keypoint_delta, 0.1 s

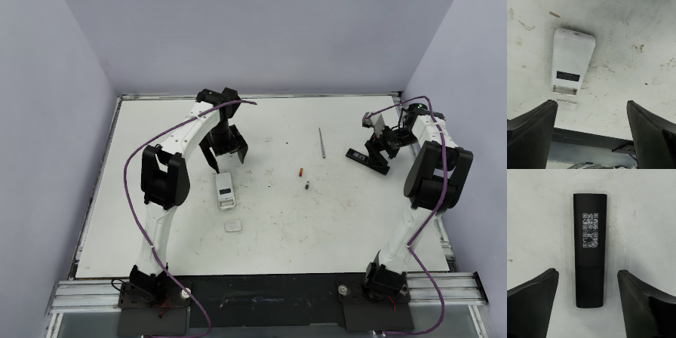R 396 892 602, -47 82 31, 55 1 83, 64. L -93 848 543, 1 100 0, 90 0 44, 80. Camera 950, -1 85 52, 100 2 0

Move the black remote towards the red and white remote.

R500500501502500505497499497 L500500500496500498504500502
